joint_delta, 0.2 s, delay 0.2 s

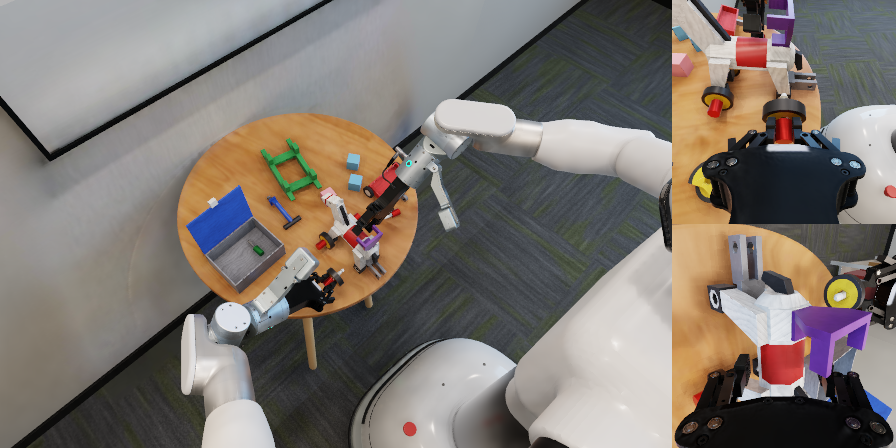R joints 51 28 -59 -75 -52 -54 31, 459 -1 97, 5 71 -71, -9 71 70, 54. L joints -55 52 84 -69 -46 -17 -58, 419 140 76, 2 -85 -52, -100 -2 0, 16. Camera 134 358 932, 38 -33 -86, -64 -77 0

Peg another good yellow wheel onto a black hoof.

R501483494520482504484501 L500500500500500500500484
